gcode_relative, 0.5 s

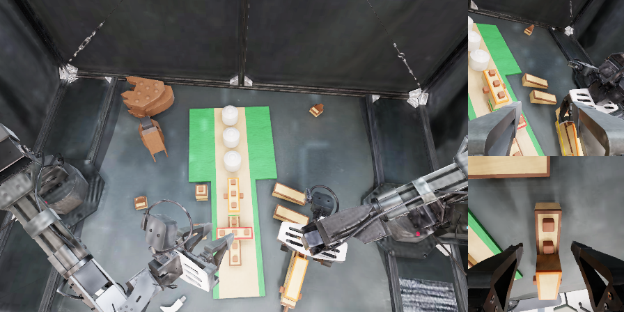R -120 -187 58, -1 0 -100, -26 -97 0, 61. L -125 16 240, 70 -59 -39, -40 -79 47, 50. Camera -260 -17 867, 44 2 -90, 8 -100 1

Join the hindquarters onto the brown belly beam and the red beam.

T1 G91 G1 X0.0 Y-0.1 Z-13.9 A0.0 B0.0 C0.0 S61.4
T2 G91 G1 X0.0 Y0.0 Z0.0 A0.0 B0.0 C0.0 S49.6
